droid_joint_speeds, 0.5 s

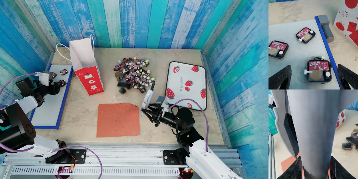R joints 25 41 11 23 -37 9, 205 -100 192, 47 88 -11, 85 -48 -23, 32. L joints 30 93 45 9 35 24, 399 425 93, 83 -18 -52, -20 -98 2, 61. Camera -45 -38 839, 47 -1 -88, 1 -100 2

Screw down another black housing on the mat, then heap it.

[0.00, 0.00, 0.00, 0.00, 0.00, 0.00, 1.00, 0.00, 0.00, 0.00, 0.00, 0.00, 0.00, 0.32]
